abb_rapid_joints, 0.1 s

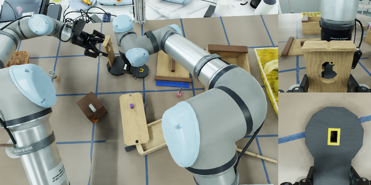R joints 113 -37 61 -115 -91 127, 683 65 17, 1 0 -100, -97 25 -1, 57. L joints -79 -145 -55 -118 34 143, 732 162 115, -23 -90 -37, -97 25 1, 64. Camera 174 -3 817, 41 3 -91, -3 -100 -4
T_ROB_R: MoveAbsJ [113.2,-37.3,60.9,-114.8,-90.9,127.3], vmax, fine, tool0;
T_ROB_R: g_MoveTo 57.3;
T_ROB_L: MoveAbsJ [-78.5,-145.4,-55.0,-117.5,33.8,143.0], vmax, fine, tool0;
T_ROB_L: g_MoveTo 64.5;

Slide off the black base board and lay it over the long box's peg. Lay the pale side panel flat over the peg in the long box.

T_ROB_R: MoveAbsJ [113.4,-37.5,61.1,-114.6,-90.8,127.2], vmax, fine, tool0;
T_ROB_R: g_MoveTo 16.1;
T_ROB_L: MoveAbsJ [-78.6,-145.8,-54.4,-117.6,33.6,142.9], vmax, fine, tool0;
T_ROB_L: g_MoveTo 23.7;
